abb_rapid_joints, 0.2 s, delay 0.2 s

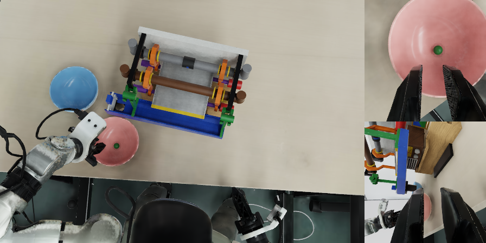R joints 55 -18 -14 -44 93 35 23, 142 -124 102, 87 47 -12, 0 -24 -97, 17. L joints -76 113 -77 -28 -90 47 -14, 219 223 89, 35 -27 -90, -52 -85 5, 21. Camera 77 -5 940, 26 3 -97, 13 -99 0
T_ROB_R: MoveAbsJ [54.8,-17.8,-14.1,-44.4,93.2,35.2,22.9], vmax, fine, tool0;
T_ROB_R: g_MoveTo 17.1;
T_ROB_L: MoveAbsJ [-75.9,113.3,-77.5,-28.4,-89.7,47.4,-14.2], vmax, fine, tool0;
T_ROB_L: g_MoveTo 21.4;

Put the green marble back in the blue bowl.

T_ROB_R: g_MoveTo 17.3;
T_ROB_L: MoveAbsJ [-73.7,110.3,-79.9,-32.9,-89.1,44.2,-7.2], vmax, fine, tool0;
T_ROB_L: g_MoveTo 21.7;
